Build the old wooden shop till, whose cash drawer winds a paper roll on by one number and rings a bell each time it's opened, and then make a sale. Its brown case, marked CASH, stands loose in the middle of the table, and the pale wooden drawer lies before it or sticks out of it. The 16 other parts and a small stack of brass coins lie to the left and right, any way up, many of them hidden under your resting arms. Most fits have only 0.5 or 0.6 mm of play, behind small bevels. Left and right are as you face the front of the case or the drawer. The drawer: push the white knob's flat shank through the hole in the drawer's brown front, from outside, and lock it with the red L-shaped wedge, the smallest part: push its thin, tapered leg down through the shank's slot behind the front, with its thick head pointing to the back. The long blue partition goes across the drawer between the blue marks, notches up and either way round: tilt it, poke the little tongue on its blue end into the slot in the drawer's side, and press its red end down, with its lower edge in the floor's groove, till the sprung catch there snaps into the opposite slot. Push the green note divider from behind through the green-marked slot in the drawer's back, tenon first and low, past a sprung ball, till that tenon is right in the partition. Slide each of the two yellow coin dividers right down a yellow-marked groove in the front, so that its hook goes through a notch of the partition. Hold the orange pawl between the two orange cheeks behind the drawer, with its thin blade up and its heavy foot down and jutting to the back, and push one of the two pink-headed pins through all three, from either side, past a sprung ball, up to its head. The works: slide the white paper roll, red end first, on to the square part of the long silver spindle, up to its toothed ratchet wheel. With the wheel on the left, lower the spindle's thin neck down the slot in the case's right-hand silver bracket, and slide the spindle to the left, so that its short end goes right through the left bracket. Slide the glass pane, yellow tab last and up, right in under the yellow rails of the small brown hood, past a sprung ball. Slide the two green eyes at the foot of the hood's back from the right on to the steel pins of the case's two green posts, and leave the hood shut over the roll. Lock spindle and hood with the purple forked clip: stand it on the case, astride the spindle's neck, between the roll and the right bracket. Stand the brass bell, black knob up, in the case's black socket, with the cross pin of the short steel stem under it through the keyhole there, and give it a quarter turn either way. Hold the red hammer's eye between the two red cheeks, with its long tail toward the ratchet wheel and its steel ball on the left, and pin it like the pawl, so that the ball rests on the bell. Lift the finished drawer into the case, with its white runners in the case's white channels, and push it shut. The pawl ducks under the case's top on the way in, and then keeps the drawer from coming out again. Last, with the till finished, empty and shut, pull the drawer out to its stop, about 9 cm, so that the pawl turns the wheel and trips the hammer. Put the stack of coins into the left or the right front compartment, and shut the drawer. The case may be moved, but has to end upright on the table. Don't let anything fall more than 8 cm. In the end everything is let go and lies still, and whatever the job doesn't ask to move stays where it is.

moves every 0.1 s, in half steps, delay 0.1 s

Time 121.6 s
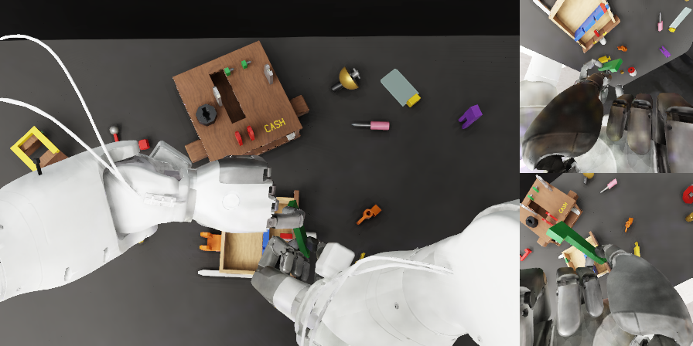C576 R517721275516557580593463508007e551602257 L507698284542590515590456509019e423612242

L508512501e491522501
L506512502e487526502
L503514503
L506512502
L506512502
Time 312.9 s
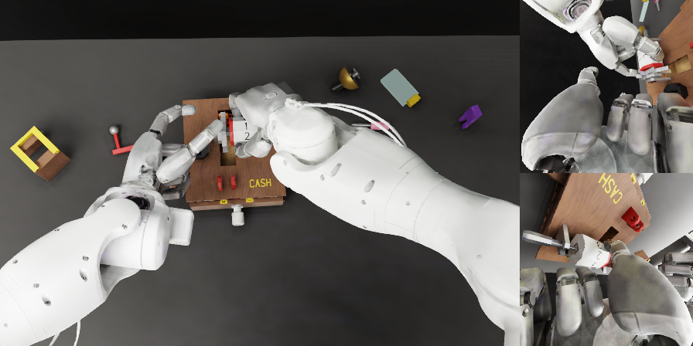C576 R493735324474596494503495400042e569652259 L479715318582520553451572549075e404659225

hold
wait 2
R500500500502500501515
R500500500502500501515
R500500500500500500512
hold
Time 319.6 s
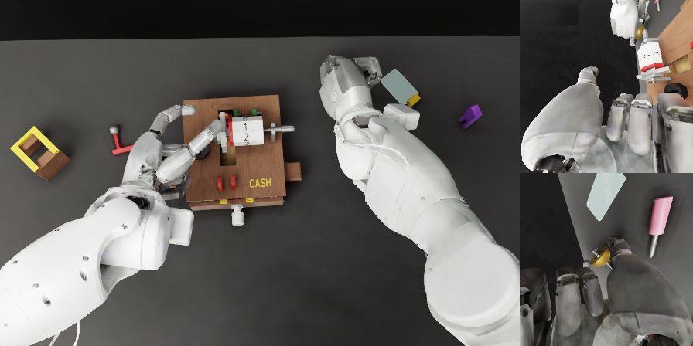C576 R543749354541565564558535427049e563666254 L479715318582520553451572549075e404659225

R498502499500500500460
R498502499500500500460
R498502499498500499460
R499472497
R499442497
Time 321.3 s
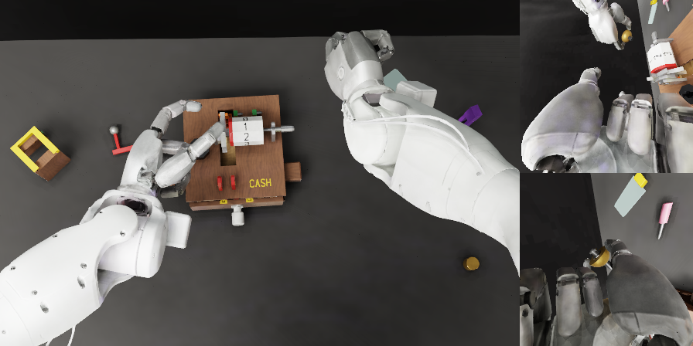C576 R542724354541566563559534426044e580644259 L481710317586512550455565562062e403659223

R501472503 L503490497511506500500
R500472500 L503488499511504500500
R500474500 L501488498509504499500
R501486503 L503482497515506499492
L506478496522508499492
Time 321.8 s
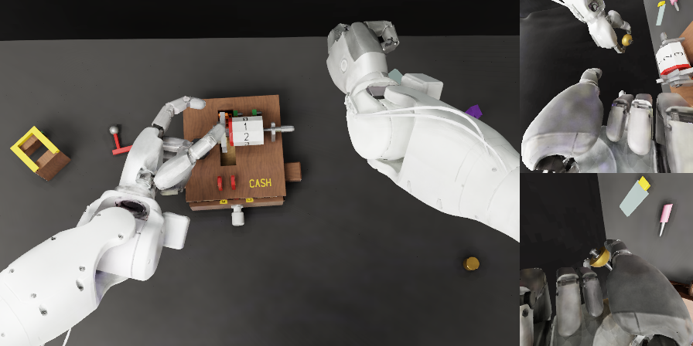C576 R542717354541566563559534427044e582639259 L482706317588506547459558570058e403660222

L506478494520510499500
L506478494518508498492
L504480495517508500492
L503484497515508499500
L503484497513506498500
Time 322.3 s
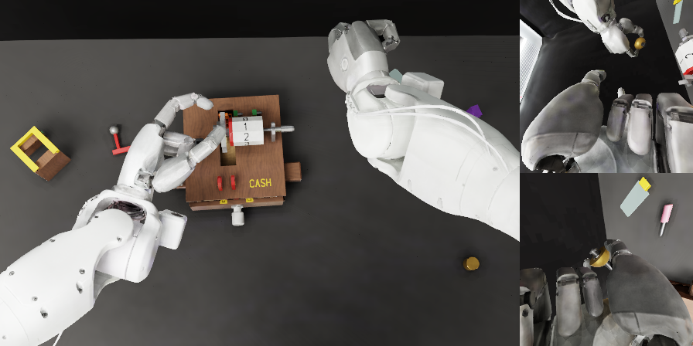C576 R542717354541566563558534426044e582639259 L483700316592497540466545583043e403661222

L506486496511506500492
L505486498511506500491
L504486499511504500500e503514492
L503488499511504500500e503518491
L504496495509504499500
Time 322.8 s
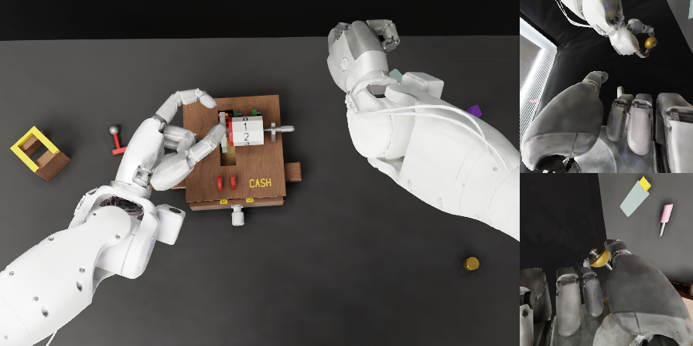C576 R542717354541566563558534426044e582639259 L484696315594493534470535589034e403662221

L503492497507504498500
L503494499504504499500
L503494499506502500492
L503492499506502500492e503516491
L503492499506502500500e502518488
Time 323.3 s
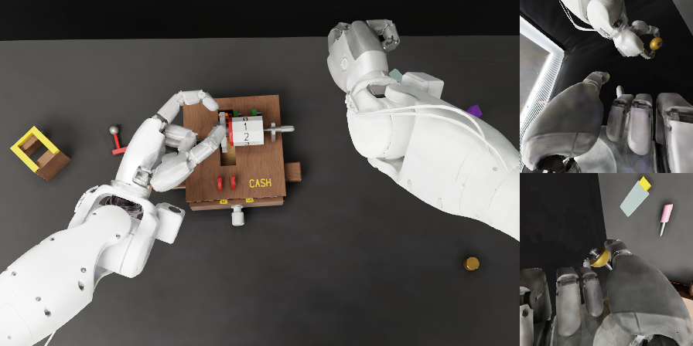C576 R542717354541566563558534426044e582639259 L485694315594490531473530592027e404664221

L501498496504502499500
L503494499504504499500
L503494499506504500500
L503492499506502500500
L503494499504502499500e506516489
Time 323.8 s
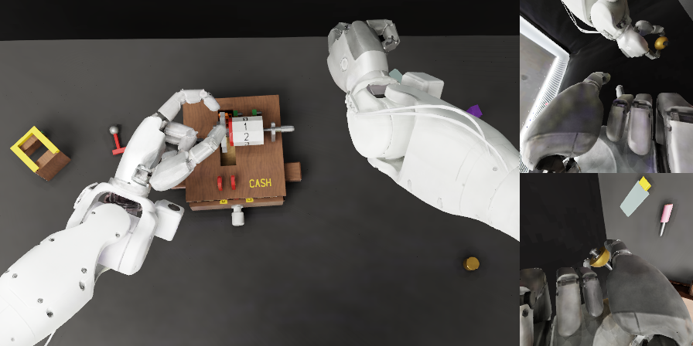C576 R542717354541566563558534426044e582639259 L485693314595488528475525594025e405666220

L503492499506502500500e507520488
L501498496504502499500
L503496499504504499500
hold
hold
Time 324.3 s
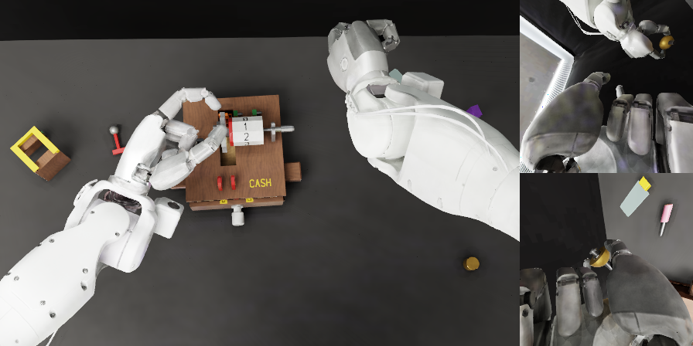C576 R542717354541566563558534426044e583639259 L486691314596486525478521595025e405668218

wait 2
R496502494499500504490e504500499
R485508482493504514490e510502495
R474512467485508529490e517504493
R459512453481512542490e525504490
R448506443475516551490e530508487
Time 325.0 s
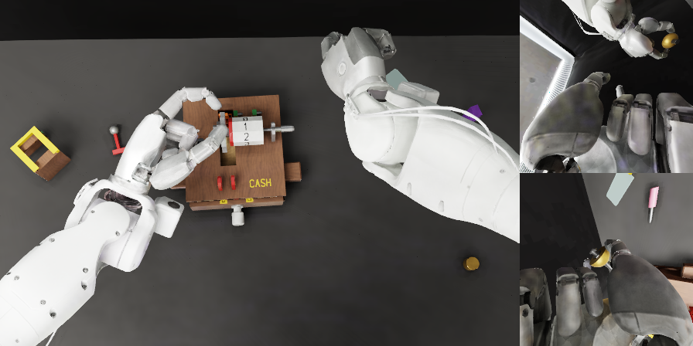C576 R537719349532577556549537421044e585640258 L486691314596487525478521595025e406668218

R438496437473516556490e533508484
R432480435471518562490e537508481
R430464434469518561490e537506479
R433448438470518559490e538506477
R438438442473516558490e536504477
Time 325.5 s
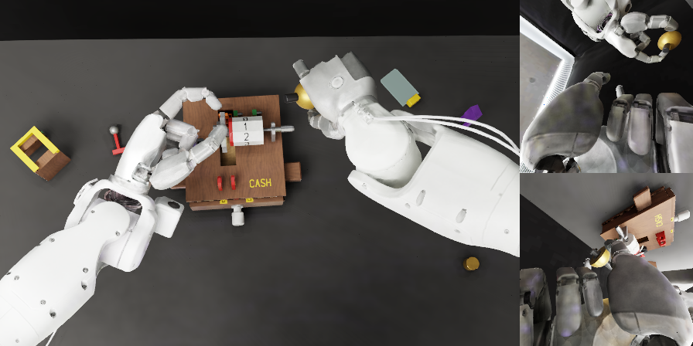C576 R519713331489595529515530406044e594641253 L486691314596487525478521595025e406668218

R449434448475514553490e533502478
R459434455477510545490e529502479
R469440463483508536490e524502481
R478454473487506525490e517502487
R489474483493504514490e509500493
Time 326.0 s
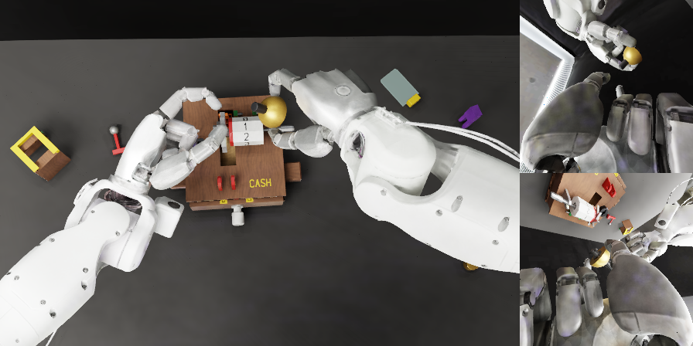C576 R506695318449585512494510401044e602642248 L486691314596487525478521595025e406668218

R498490495498502506490e505500498
hold
hold
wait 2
L509498503
L517496506
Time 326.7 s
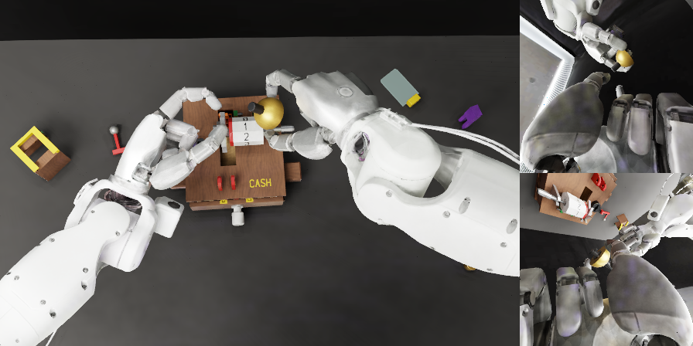C576 R506694317447584511493509401044e603642247 L487691314596486525478520595025e406669219

L519496505
L514498503
L511498504e510518495
L513498505e513520494
L514502503
